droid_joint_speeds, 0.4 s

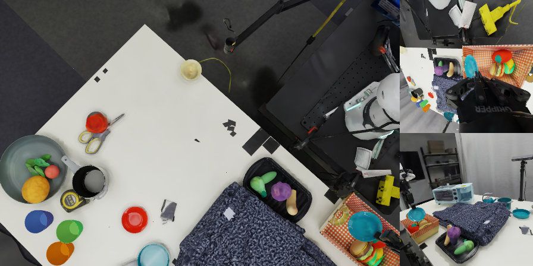R joints 30 -9 12 -147 -18 125 55, 318 214 211, 3 -34 -94, 1 94 -34, 4. Camera 551 -309 1215, -10 -9 -99, -67 74 0

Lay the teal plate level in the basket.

[0.01, 0.07, 0.01, 0.03, -0.02, 0.03, 0.04, 1.00]
